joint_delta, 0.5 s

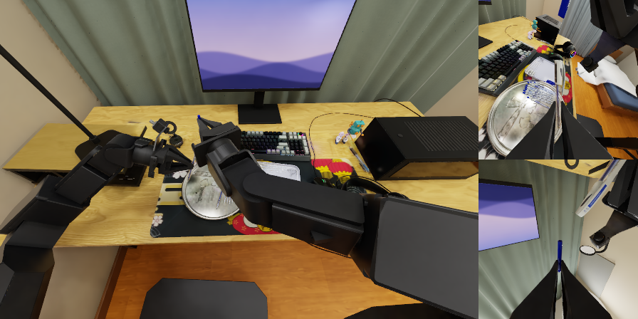R joints -133 39 117 -120 49 34 17, 593 -65 324, 83 56 1, -56 83 3, 4. L joints 73 -30 -55 94 107 -10 -59, 560 -13 197, 0 -93 -38, -92 -15 37, 7. Torso joints 197. Base. Camera 298 -162 594, 58 2 -81, 4 -100 0

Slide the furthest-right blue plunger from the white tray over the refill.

R530500474480512537509497 L500500500500500500500493
